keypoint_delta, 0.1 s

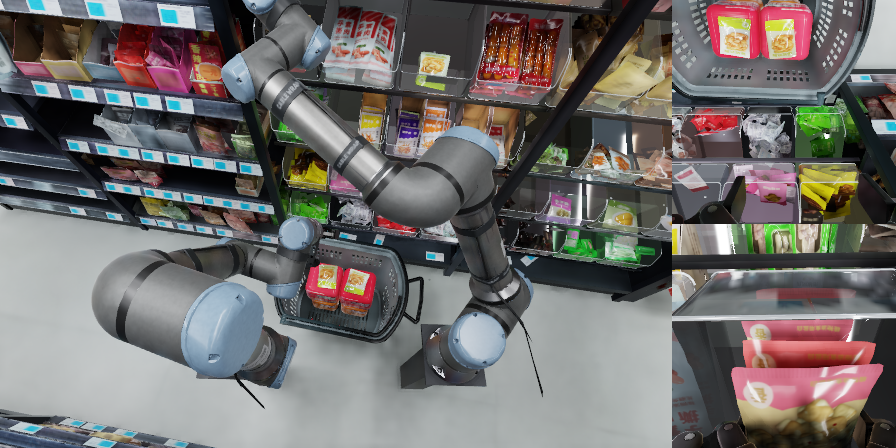R -114 633 905, 10 75 66, -99 -1 16, 73. L -74 1020 517, 8 88 47, -99 1 16, 87. Camera 1775, -1 88 47, 100 1 0

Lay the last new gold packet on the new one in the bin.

R500511505496500501505500500 L500500500504500499496500501
